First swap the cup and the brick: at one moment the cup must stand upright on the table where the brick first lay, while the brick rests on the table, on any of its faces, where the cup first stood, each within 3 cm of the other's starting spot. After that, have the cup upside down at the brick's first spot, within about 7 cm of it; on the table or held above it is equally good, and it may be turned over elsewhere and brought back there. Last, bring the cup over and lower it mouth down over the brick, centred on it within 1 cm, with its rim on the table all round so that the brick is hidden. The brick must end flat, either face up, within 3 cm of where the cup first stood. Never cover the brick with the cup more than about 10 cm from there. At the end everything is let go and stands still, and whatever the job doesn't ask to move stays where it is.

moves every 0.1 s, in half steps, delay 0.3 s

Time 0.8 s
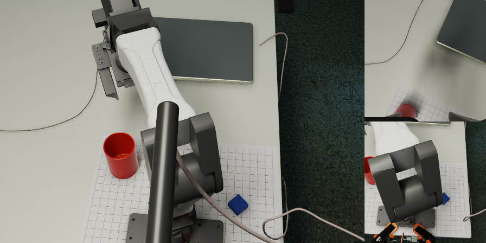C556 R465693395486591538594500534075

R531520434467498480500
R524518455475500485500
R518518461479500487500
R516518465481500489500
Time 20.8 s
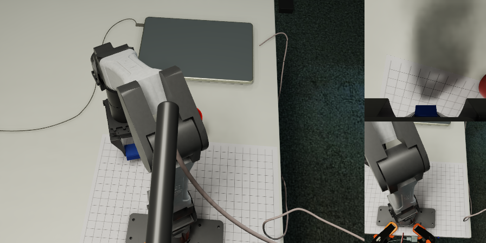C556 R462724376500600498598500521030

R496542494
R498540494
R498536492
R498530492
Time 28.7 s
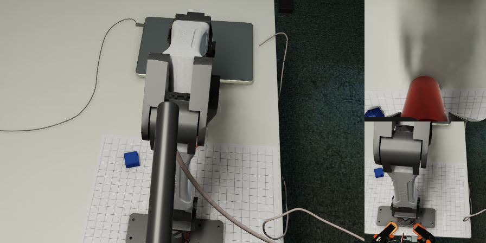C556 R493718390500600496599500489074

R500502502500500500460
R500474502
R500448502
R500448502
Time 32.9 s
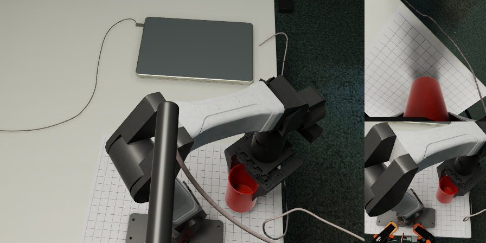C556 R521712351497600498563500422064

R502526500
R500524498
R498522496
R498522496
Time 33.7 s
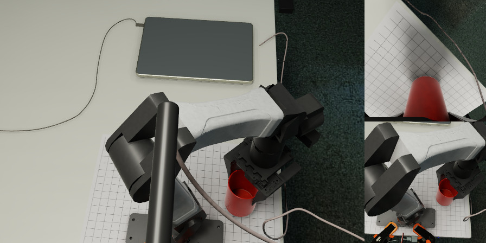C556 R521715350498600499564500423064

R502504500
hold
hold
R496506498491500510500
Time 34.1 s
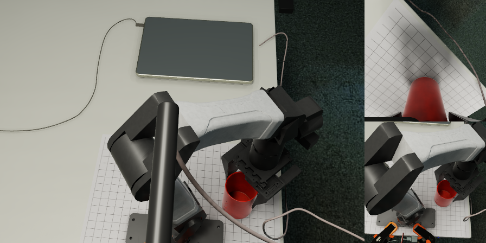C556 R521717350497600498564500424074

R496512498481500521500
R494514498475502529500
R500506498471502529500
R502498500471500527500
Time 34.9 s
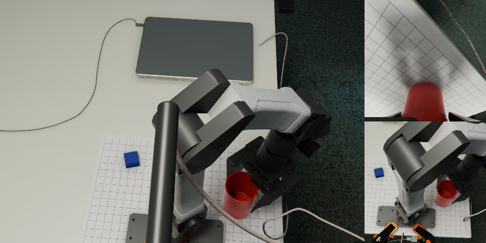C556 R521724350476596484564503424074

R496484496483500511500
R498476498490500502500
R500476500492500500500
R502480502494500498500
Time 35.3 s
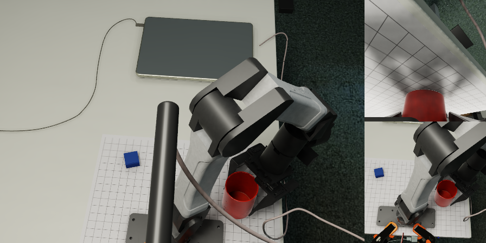C556 R520727349463589473564503423074

R502482502494500498500
R502484502494500498460
R500490500496500500460
R498494498498500500460
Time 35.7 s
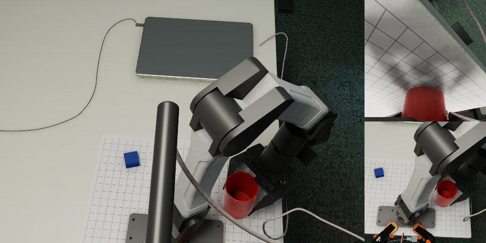C556 R520725349461587471564502423074

R498496498498500500460
R498498500500500500460
R500484500
R500468500
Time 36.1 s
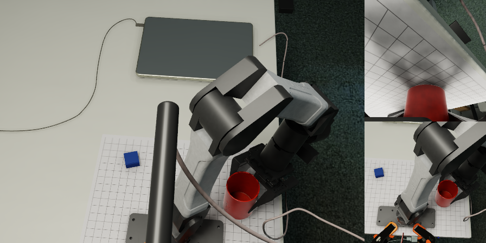C556 R520724349462587469564500423064

R502470502
R502478502
R500488500
R500492500
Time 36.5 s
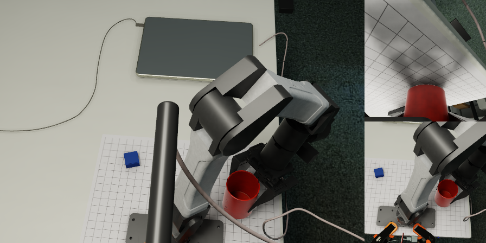C556 R520722349461586468564500423064

R500494500
R502496500
R502498500
hold
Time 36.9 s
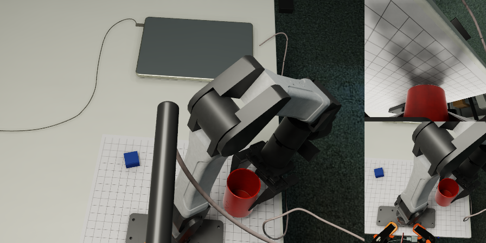C556 R520720349461586468564500423064

hold
hold
R500504508509492490490
R501506518519484481490
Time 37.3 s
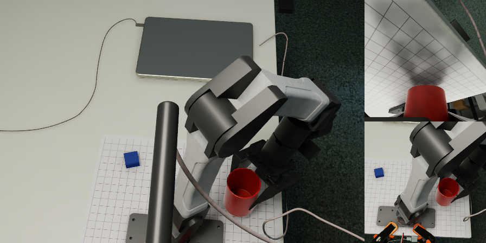C556 R520720349462587468564500423064

R501506526529476473490
R501508530533474470490
R504512532535474470490
R506514536537472472490
R506516538539472472490
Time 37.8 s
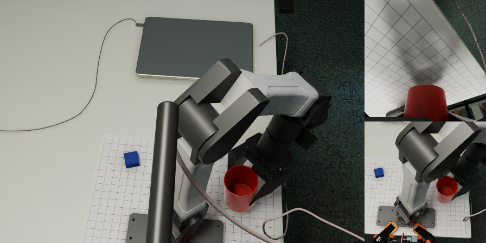C556 R520718351473593473569499428064

R506518542541472474490
R506518544543472476490
R506518546543470478490
R506520548545468480490
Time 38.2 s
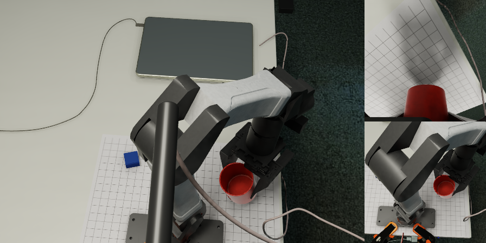C556 R519716353492599486578497437064

R506520550545468482490
R505520552547468482490
R507518554547466482490
R505518554549466484490
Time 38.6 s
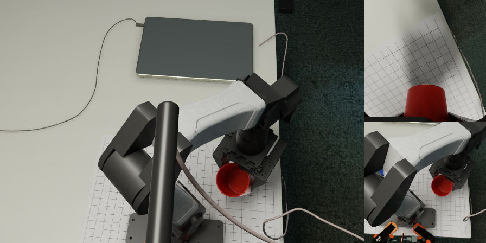C556 R519717357505600505585498447064

R507516554549466486490
R507518554551466485490
R507516554551466485490
R505516554553466487490
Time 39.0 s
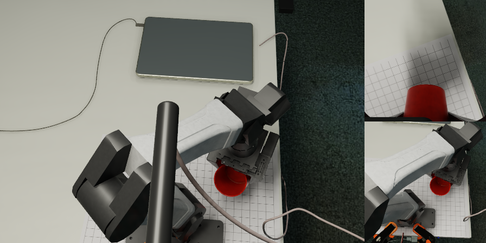C556 R518718361513596526591499460064

R505514556553464487490
R505514556555464487490
R503512558555462487490
R503510556558462489490
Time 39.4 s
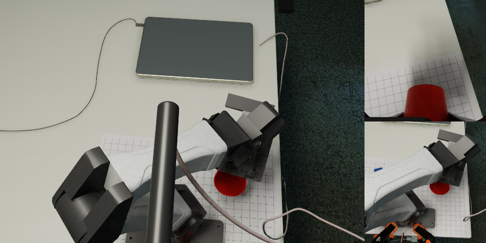C556 R518720364514588546595501469064

R503506556558462489490
R500504546546468490490
R498502544542470492490
R498504538538474492490
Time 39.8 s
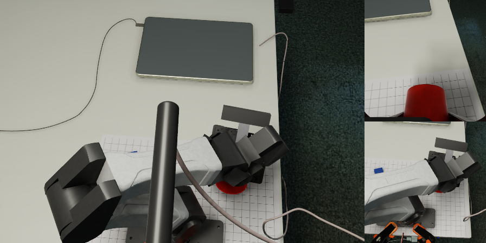C556 R518723369509573568598503483064

R500506534538476494490
R499506528532480494490
R499508522524484493490
R499510516516490493490
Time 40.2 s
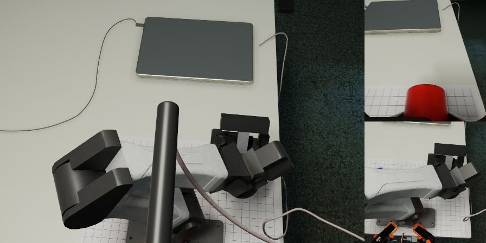C556 R518725373502560580600504494064

R499510512512492495490
R498510508510496498490
R496508506508496500490
R496508506506496500490
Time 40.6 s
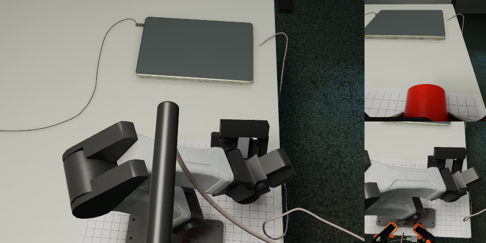C556 R518725376498553585600503500064

R496508504506496500514
R496508504506498500512
R496508504504498500511
R496504502
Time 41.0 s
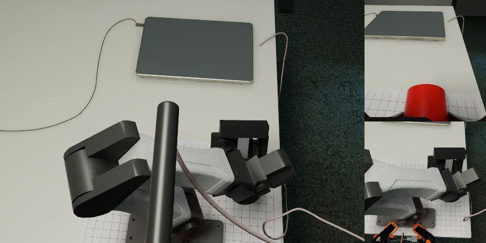C556 R518725376498552585600502501064

hold
hold
hold
R500504500484500501500
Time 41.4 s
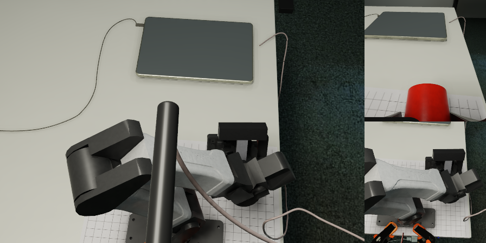C556 R518726376497550586600502502074

R500504498468500502500
R502506496452502500500
R512500491444506499500
R515502483438512499500
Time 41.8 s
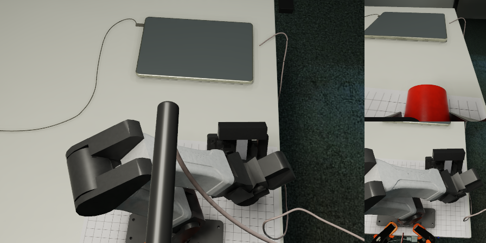C556 R517727377496552586600501504074

R513508475434516501500
R509512470432518501500
R508510468432518499500
R508506468432516497500
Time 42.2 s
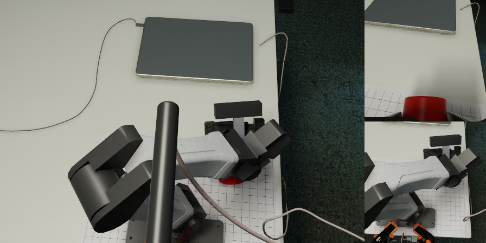C556 R517726379494566575600499509074

R508504468432516495500
R508500468434514495500
R508498466434514493500
R508494466434514493500
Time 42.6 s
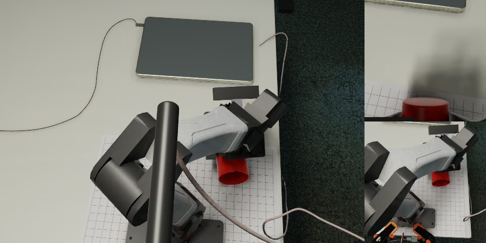C556 R517728379494586550600502508074

R508490466436512493500
R508488466435510491500
R506486466435510491500
R504484468435508491500
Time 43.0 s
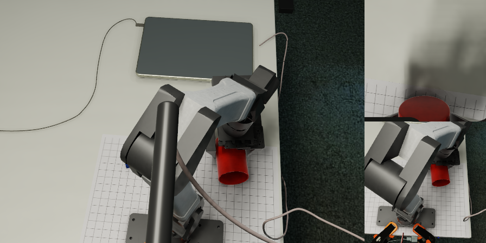C556 R517730378495597523600504506074

R505482470435506491500
R505478470435506489500
R505476472435504489500
R505474470435504489500
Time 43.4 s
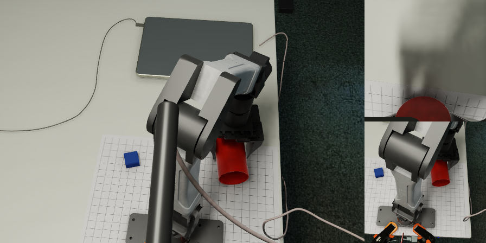C556 R518731377495600496600505504074

R505472472435504489500
R505470472435502489500
R505468474435500489500
R505468476451500490500
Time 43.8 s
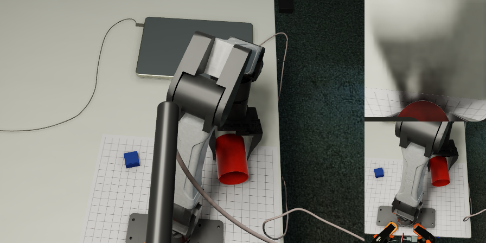C556 R518732377496595468600505502074

R505468476468500492500
R505468476478500493500
R505472484484500493500
R507476490488498493500
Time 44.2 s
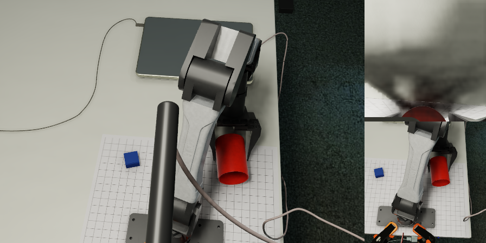C556 R518732376498586448600504501074

R508480492490498493500
R506484496492498494500
R504490500496498496500
R502494500
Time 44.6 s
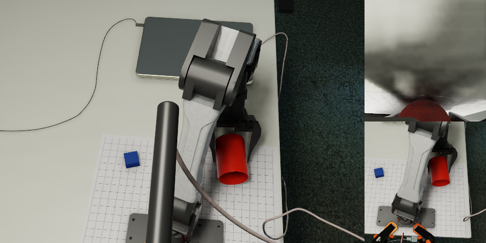C556 R518730374498582443600503500074

hold
hold
hold
hold
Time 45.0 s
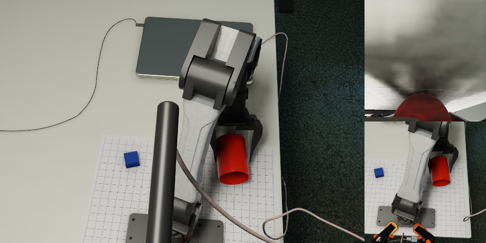C556 R519728373500580440600501501074

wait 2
R500502502500500500460
R500502502500500500460
R500502502502500500460
R500502502500500500460
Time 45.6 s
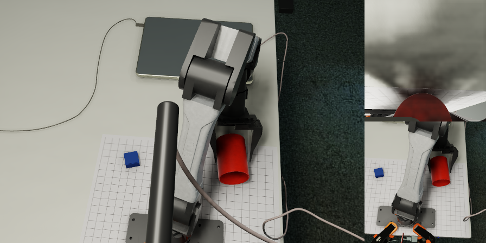C556 R519728373500580440600501501074

R500502502500500500460
R500478498518504499490
R502456494534506500490
R502448490548510500490
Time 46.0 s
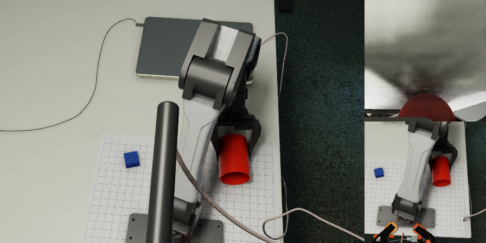C556 R519728373500580440600501501064

R501452488558512501490
R501470488558510503490
R500484490558508505490
R500490496558508503490
R500490500562506501490
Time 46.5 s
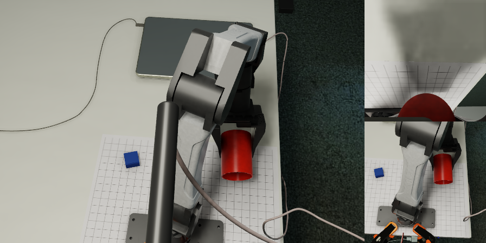C556 R519719371501591458600497497064

R502490502562506501490
R500490502562504499490
R502492504562504497490
R502494506562504497490
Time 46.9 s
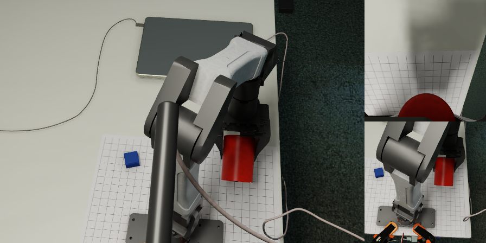C556 R520716369500598480600498491064

R502496506562502495490
R504496508562502495490
R502496508562500491490
R504496510564500491490
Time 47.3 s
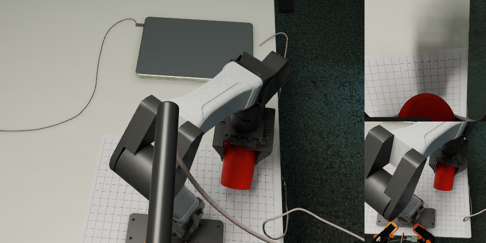C556 R520713365503599511599499483064

R505496512564498489490
R505496512563498487490
R505498514563496483490
R503498514563494481490
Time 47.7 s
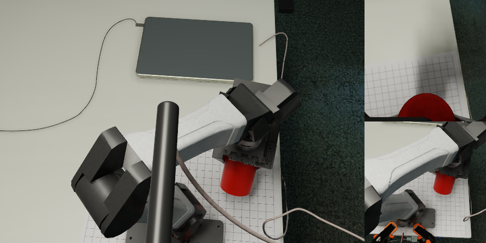C556 R521712363508592537597501475064

R503498514561494479490
R505496514563492477490
R503492520547490480490
R501490522531486482490
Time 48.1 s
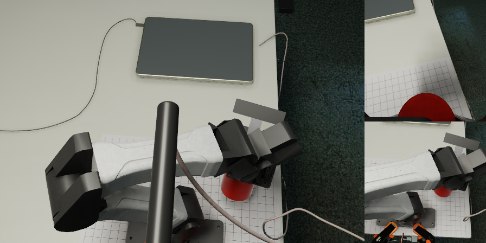C556 R521713361517578560595504469064

R495490526519484485490
R497494518513488489490
R497498512510492492490
R497502510508494494490
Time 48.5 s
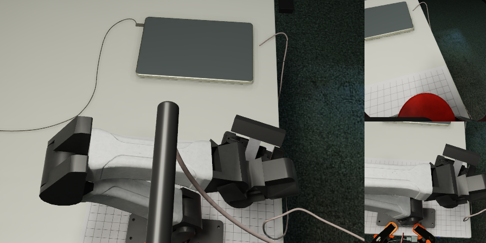C556 R522712361521565573595504468064

R498502506506498494490
hold
R506498500
R506498500
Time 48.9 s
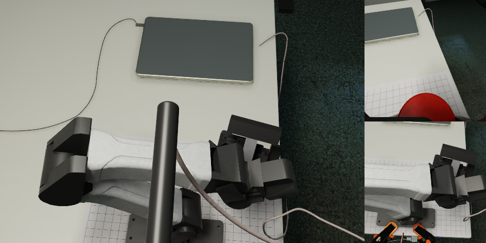C556 R521712362520561576596503472064

hold
hold
hold
hold
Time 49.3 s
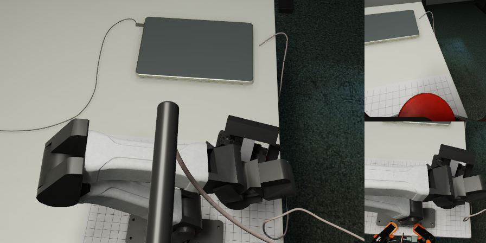C556 R522712363521560578596501473064

hold
R483502511498484502490
R467504522498466502490
R451502530498452502490
R440500535500444504490
R436492533500442502490
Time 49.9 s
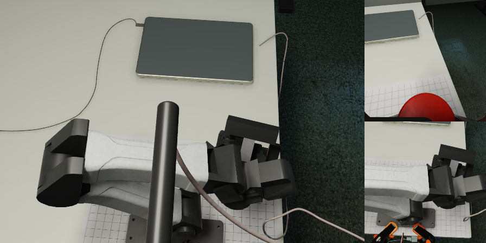C556 R522712363520559578597500475064

R437484531502442500490
R439480529502442498490
R439482527502442500490
R437484523502442500490
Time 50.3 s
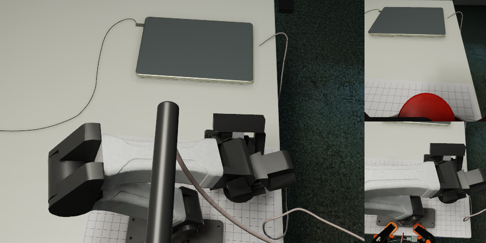C556 R513714368497561580600502502064

R437484519502442500490
R437482515502444500490
R437482513502444500490
R436482507502444500490
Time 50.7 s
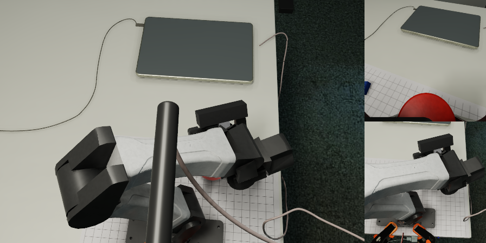C556 R506714371476560576596502528064

R436482501502444500490
R440482493502446502490
R445484489500452502490
R453484486500460502490
